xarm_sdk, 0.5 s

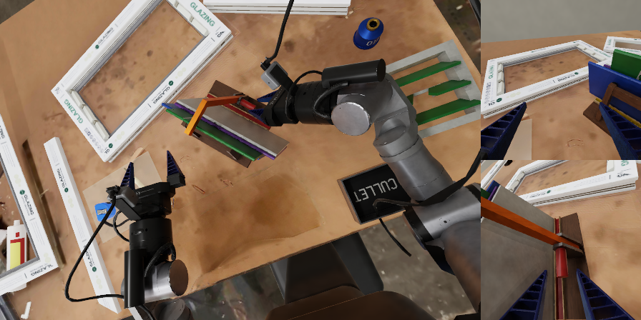R 476 -68 74, 54 65 -53, 54 -75 -38, 42. L 442 226 157, 96 -14 -25, -15 -99 -2, 103. Camera 258 -78 692, 16 17 -97, -39 -89 -22
right.set_servo_cartesian([475.9, -68.5, 73.6, -144.6, -49.5, 7.3])
right.set_gripper_position(348)
left.set_servo_cartesian([442.3, 225.5, 157.1, -175.2, -75.3, -13.1])
left.set_gripper_position(850)

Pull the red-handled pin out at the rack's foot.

right.set_servo_cartesian([485.4, -56.3, 64.1, -144.5, -49.6, 7.8])
right.set_gripper_position(339)
